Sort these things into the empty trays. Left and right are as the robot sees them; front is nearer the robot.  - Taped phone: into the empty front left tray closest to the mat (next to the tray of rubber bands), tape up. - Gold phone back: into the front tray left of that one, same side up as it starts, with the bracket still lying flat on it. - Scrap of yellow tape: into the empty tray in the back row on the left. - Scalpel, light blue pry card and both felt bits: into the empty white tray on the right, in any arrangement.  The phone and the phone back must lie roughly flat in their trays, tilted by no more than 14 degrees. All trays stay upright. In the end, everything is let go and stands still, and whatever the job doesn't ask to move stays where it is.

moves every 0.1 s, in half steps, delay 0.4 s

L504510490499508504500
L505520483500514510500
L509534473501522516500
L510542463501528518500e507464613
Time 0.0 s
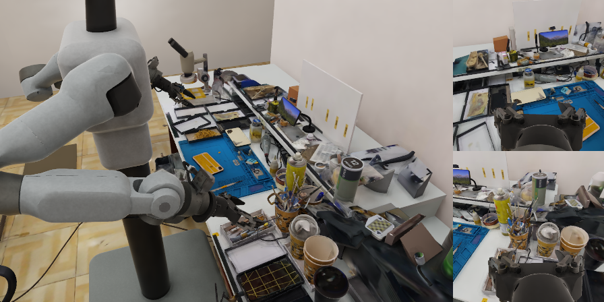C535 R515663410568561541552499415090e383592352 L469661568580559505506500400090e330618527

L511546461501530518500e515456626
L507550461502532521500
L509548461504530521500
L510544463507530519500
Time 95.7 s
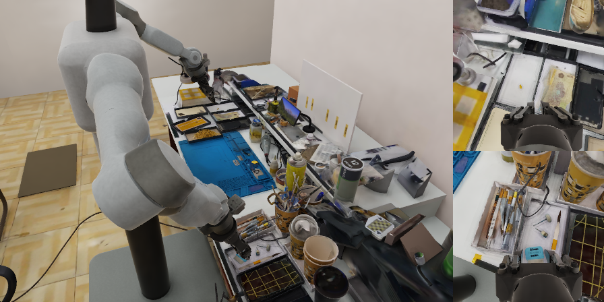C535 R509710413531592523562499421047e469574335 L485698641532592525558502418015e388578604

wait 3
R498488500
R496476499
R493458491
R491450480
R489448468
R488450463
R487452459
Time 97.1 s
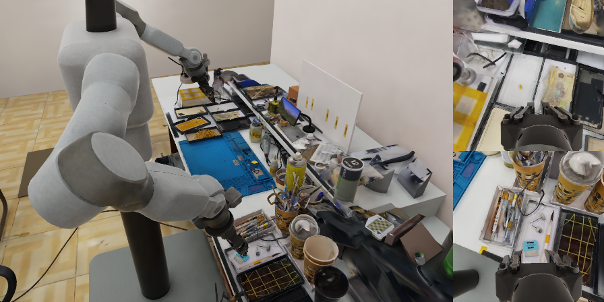C535 R505697407530593524562500422047e449567331 L485698641532592525558502418015e388578604

R497494493
hold
hold
hold
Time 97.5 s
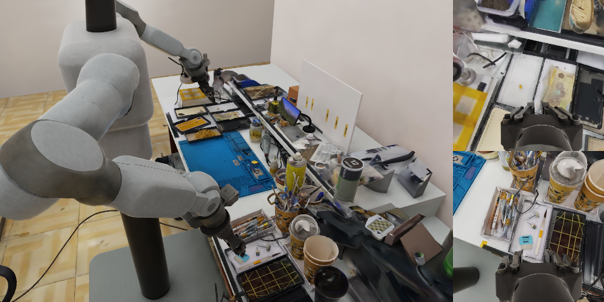C535 R504691402531592523561499421047e439563330 L485698641532592525558502418015e388578604

hold
hold
hold
hold
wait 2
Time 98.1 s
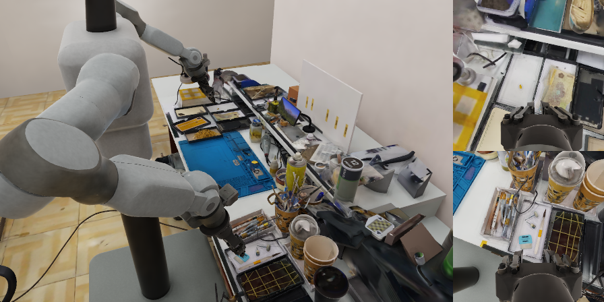C535 R503691402530592523562499421047e438563330 L485698641532592525558502418015e388578604

hold
hold
hold
hold
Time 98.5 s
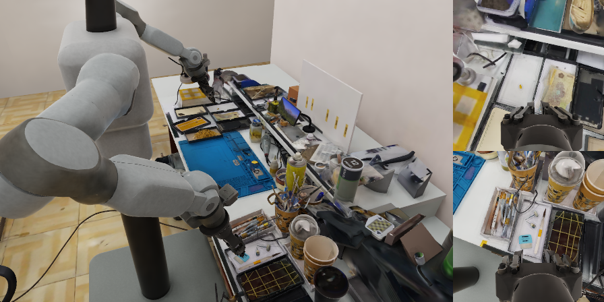C535 R503691402530592523561499421047e438563330 L485698641532592525558502418015e388578604

hold
hold
hold
hold
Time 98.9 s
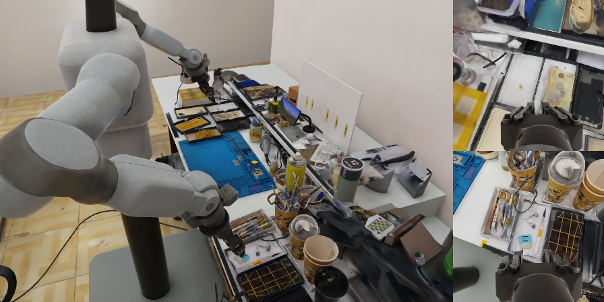C535 R503691402531592523561499421047e438563330 L485698641532592525558502418015e388578604

hold
hold
hold
hold
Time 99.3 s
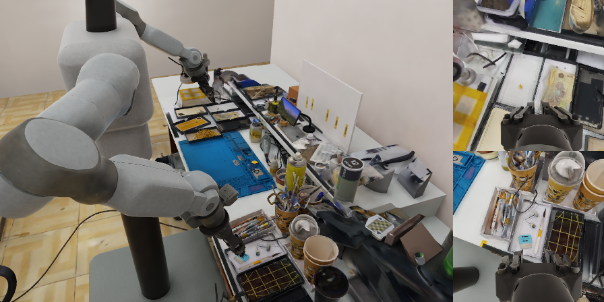C535 R503691402531592523562499421047e438563330 L485698641532592525558502418015e388578604

done
